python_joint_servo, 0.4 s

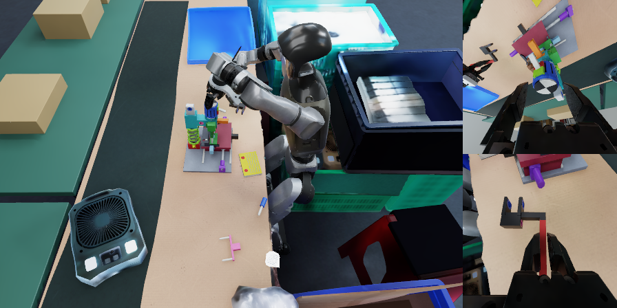R joints -5 -74 24 33 40 -26 69, 200 -281 37, 27 65 -71, 92 -38 0, 10. L joints -136 25 -102 41 -2 -78 -55, 280 -31 241, 23 -14 -96, 59 80 2, 56. Camera 260 737 948, -3 -61 -79, -100 5 0
right.servo_j([-0.095, -1.292, 0.416, 0.572, 0.705, -0.460, 1.207])
right.gripper.move(0.010)
left.servo_j([-2.370, 0.434, -1.780, 0.716, -0.039, -1.355, -0.954])
left.gripper.move(0.056)

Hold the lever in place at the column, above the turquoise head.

right.servo_j([-0.109, -1.284, 0.416, 0.590, 0.707, -0.466, 1.222])
right.gripper.move(0.000)
